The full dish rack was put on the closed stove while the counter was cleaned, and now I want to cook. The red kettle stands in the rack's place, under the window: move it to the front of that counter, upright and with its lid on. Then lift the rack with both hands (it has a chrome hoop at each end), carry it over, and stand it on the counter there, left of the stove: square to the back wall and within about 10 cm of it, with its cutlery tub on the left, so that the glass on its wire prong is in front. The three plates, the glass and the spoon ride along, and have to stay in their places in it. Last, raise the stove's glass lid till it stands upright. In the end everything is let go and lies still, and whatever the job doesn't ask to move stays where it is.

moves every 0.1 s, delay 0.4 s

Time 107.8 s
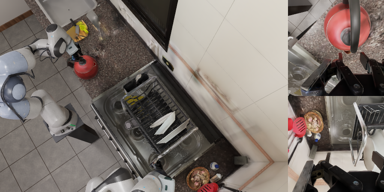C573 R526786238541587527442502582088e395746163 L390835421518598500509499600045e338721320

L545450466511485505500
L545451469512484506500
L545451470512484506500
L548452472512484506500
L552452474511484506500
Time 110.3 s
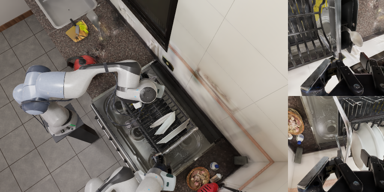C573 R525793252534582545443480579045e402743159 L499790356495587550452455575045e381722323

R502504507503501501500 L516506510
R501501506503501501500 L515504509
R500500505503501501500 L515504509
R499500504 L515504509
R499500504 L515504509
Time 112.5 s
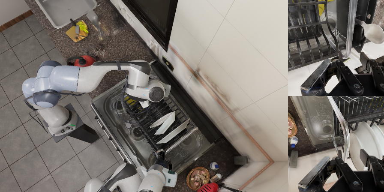C573 R527797256533581548444476579044e407739160 L505799360494587549449455573045e389725331

L498500500
L498501500
L498502500
L498502500
L499502500
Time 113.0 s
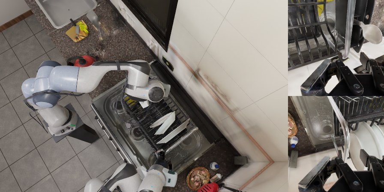C573 R527798256533581548444476579044e407739160 L504797360494586550449454573045e389725330

hold
hold
hold
hold
R501503502 L501503502
R503506504 L500507504
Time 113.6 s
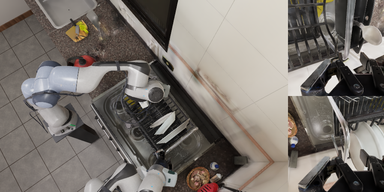C573 R527798256533581548444476579044e407739160 L504798360494586550449454573045e389725330

R505513507 L500514507
R506519510 L500520510
R506523512 L501523512
R507525513 L501523513
R507524513 L502523513
R507524512 L503522512
R507523512 L504522512
R507523512 L505523511
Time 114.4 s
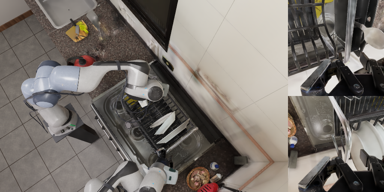C573 R529803259534581548445476580044e411735162 L502804363493586550450454573045e389725331

R506519510 L506521510
R504517508 L507519508
R501508503500498500495 L508512504499500499496
R498500499500497500495 L509507500
R497496497500497499460 L510505499499500498460
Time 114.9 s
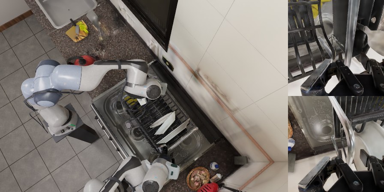C573 R533810264534581548445476580044e419730166 L501810368493586550450453573045e388725332

R497494497500497499460 L511505499499500498460
R497494497500497499462 L511505499499500498460
R497494497500497499478 L509504500499500499474
R499495495500498499484 L507502503499500500484
R499495495500498499484 L507502503499500500484
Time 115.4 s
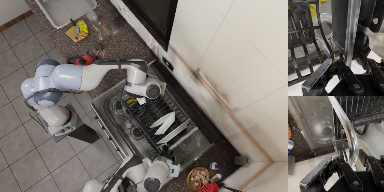C573 R533813265533582547446476580022e423728168 L501812368493586550450454573026e388725332

R499495495500498499484 L507502503499500500484
R499495495 L507502503
R499495495 L507502503
R499495495 L507502503
R499495495 L506502503
R498492495 L505499503
R498490495 L503497502500500500490
R497484494 L501490501
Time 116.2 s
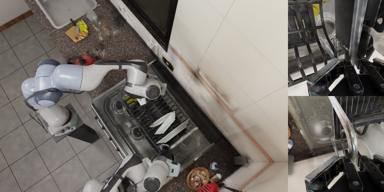C573 R533813265533582547444476580017e423728168 L502813368494586550450454573017e389725332

R497478494502500499490 L499483500501500499490
R497469493502500498490 L497473500
R497460493503500497490 L496464499502500498490
R499454494504500495490 L495457499502500498490
R501448496504501494490 L494451500503499497490
